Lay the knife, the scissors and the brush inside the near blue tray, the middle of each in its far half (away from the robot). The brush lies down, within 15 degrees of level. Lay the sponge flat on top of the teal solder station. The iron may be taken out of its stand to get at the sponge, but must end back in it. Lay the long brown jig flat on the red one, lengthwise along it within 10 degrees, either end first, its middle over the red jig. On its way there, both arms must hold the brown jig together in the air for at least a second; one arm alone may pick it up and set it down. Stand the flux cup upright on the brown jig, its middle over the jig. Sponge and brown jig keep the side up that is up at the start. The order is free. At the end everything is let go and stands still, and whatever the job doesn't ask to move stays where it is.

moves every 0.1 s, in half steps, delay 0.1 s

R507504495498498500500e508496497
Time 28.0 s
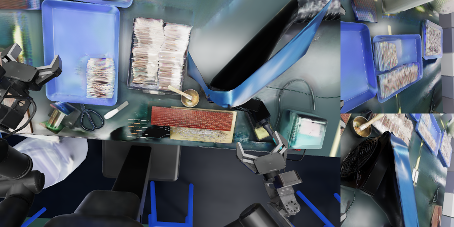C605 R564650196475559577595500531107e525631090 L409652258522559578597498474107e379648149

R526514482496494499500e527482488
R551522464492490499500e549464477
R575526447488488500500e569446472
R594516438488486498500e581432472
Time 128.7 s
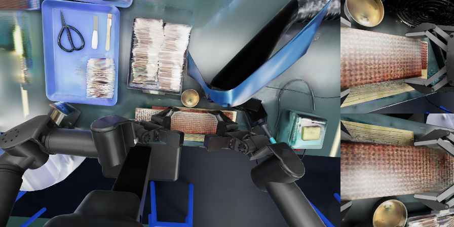C605 R536688189453588504507500600084e584578130 L509688191564577495493499400085e395638183

R504506499 L504508501e501494510
R504508499 L502510500e499494510
R502508502 L502510502
R502508500 L502508502
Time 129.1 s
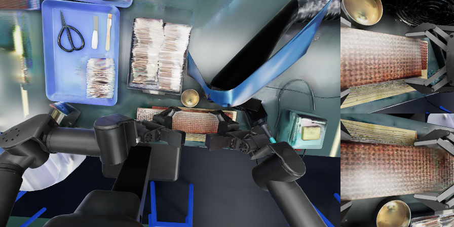C605 R537690189454588504507500600084e584578131 L510689191564577495493499400085e396637184

R504508499 L502508502
R504508499 L502508502
R502506500 L502506502
R500506500 L500506502
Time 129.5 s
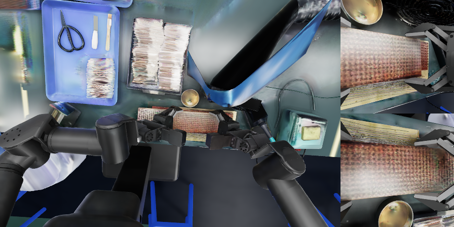C605 R538691189453588504507500600084e584579132 L511690191564577495493499400085e397637184

R500508500 L500508502
R500508500 L500510500
R500508498 L500510500
R500508498 L500510500
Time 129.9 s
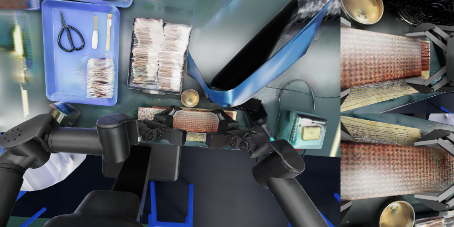C605 R538692189454589504507499600084e584579133 L511692191564577495493499400085e397638184

R500508498 L500510500
R500508498 L498510500
R500506498 L498506500
L498504500
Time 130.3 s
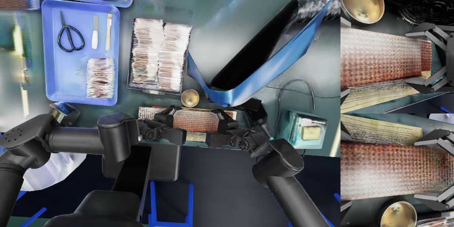C605 R538693189454588504507499600084e584580134 L511693191564577495493499400085e397638184

hold
hold
hold
R500500498500500500521 L498502500500500500520
R500500498500500500521 L498502500500500500520
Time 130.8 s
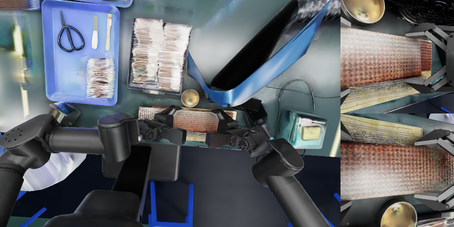C605 R538694189453588504507500600085e584580134 L511693191564577495493499400086e397638183

R500500500500500500517 L498504498500500500517
R499498504500500500506 L496504499500498502505
R499498504 L496504501
hold
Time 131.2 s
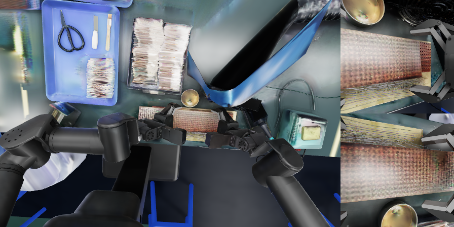C605 R538694188454588503507500600104e584580134 L511693192564577496493500400104e397638183

hold
hold
hold
hold
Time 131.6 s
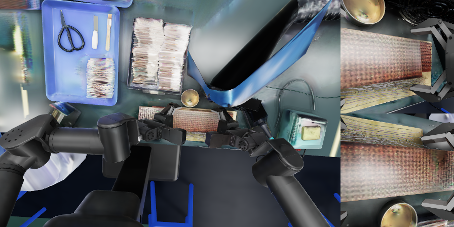C605 R538694188454588503507500600104e584580134 L511693191564577496494500400104e397638183

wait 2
R500488500 L500494500
R498476500500502502500 L498490500
R500470502 L498484500
R500470502 L496484501
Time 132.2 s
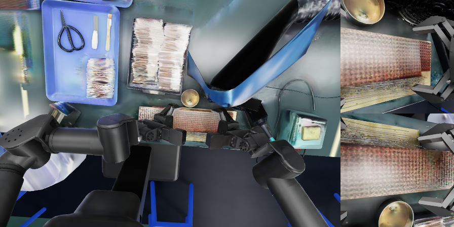C605 R538691188453588503507500600104e584579132 L511692191564577495494499400104e397638183

R499470504502504500500 L496486503
R499470504 L497486505
R498470500 L495486505
R500480502 L495490505
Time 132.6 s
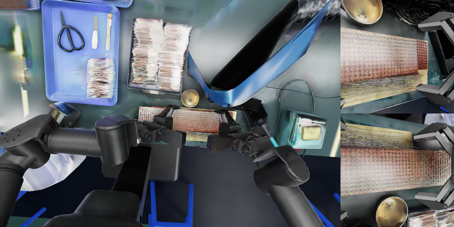C605 R537685189453588504509500600104e584577127 L511689190564577495494499400104e397638183

R493488507500512500500 L493484505
R486492512500520502500 L489476506
R480490513502520502500 L487472508e486488516
R487492508502516502500 L489480508e488488516
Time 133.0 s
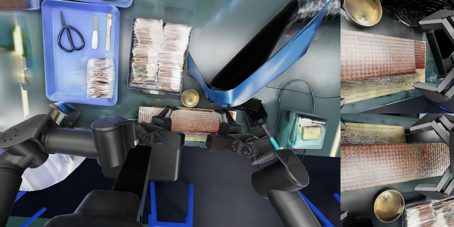C605 R535682191453588509519500598104e583576125 L509686190564577495494499400104e395637184

R485496508500516502460 L485482508
R485502510500520502460 L479482505
R479502511502520502460 L477478507
R485502506500514502460 L483484507
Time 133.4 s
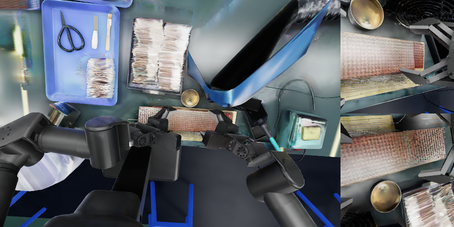C605 R532681194454587517532498595071e583576124 L506682191564577495494499400104e393636186

R485500506500514502460 L481486507
R483502510500520502469 L475488508
R479502509500520502484 L471488508
R485502506500514502495 L479490505
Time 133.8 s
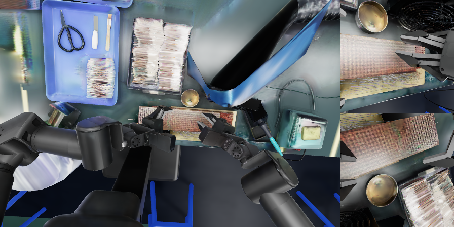C605 R529681196455586524545498590025e583577125 L502679192564577495494499400104e389635186

R483502507500516502500 L479490505
R483502510502520502500 L475488506
R479500511502520502500 L471488508e469486511
R485502506500514502500 L479492505e475486512
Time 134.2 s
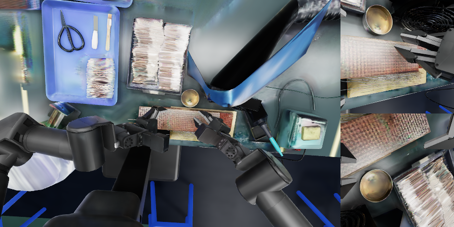C605 R526682198458585531556498583023e584578127 L497677192564577495494499400104e384634187

R483502507500514502500 L479492507
R483502510500520502500 L474490504
R479502509500520502500 L471488506
R485502506500514502500 L477490507
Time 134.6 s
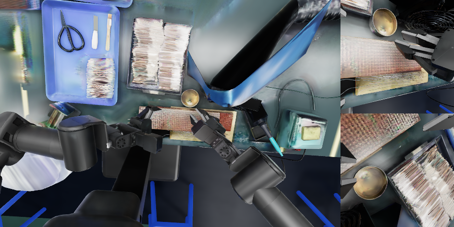C605 R523682201462585537567498574023e584578130 L493676193564577495494499400104e380632188

R485502506500514502500 L479492505
R483502510502518502500 L476490503
R481502509500518502500 L475490506
R485502506500516502500 L477490505
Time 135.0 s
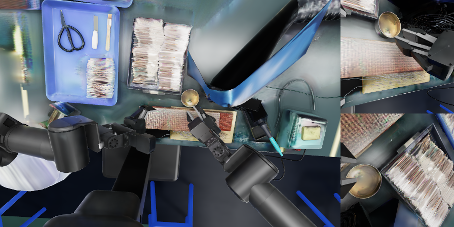C605 R520682203466584542576498565023e584579133 L488674193564577495494499400104e375631188

R485502506500514502500 L479490505
R484502504500512502500 L480492505
R486502504500512502500 L482492505
R488504502500512502500 L484492504
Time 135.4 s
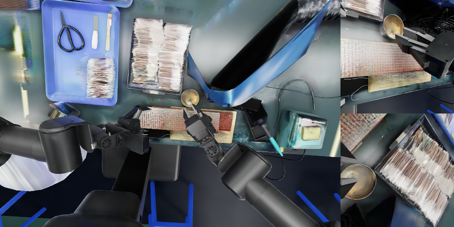C605 R517682205470583547582498557023e584580137 L484672193564577496494499400104e372630187

R490504501500510502500 L486492504
R490504501500508502500 L486494504
R494502501500506502500 L488496504
R494502499498506500500 L490496503e485486508
